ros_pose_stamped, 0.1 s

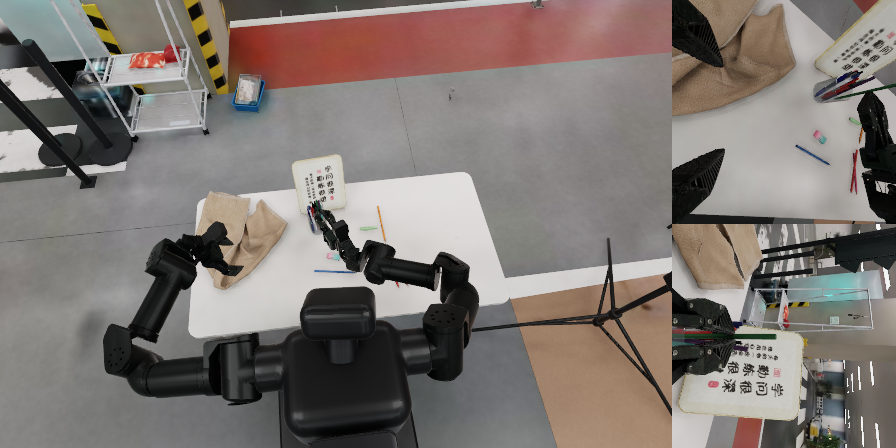R 595 22 161, 90 38 -21, 39 -92 0, 6. L 445 312 169, 22 -53 -82, -93 -38 0, 95. Camera -156 10 1437, 48 -3 -88, -11 -99 -2
right_pose: {position: {x: 0.5952, y: 0.0218, z: 0.1613}, orientation: {x: -0.761, y: -0.157, z: -0.617, w: 0.125}}
right_gripper: {position: 0.0057}
left_pose: {position: {x: 0.4453, y: 0.3122, z: 0.1686}, orientation: {x: 0.791, y: -0.532, z: 0.251, w: 0.167}}
left_gripper: {position: 0.0946}

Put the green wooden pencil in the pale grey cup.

right_pose: {position: {x: 0.5989, y: 0.0241, z: 0.1351}, orientation: {x: -0.776, y: -0.159, z: -0.598, w: 0.121}}
right_gripper: {position: 0.0008}
left_pose: {position: {x: 0.4454, y: 0.3121, z: 0.1687}, orientation: {x: 0.791, y: -0.532, z: 0.252, w: 0.166}}
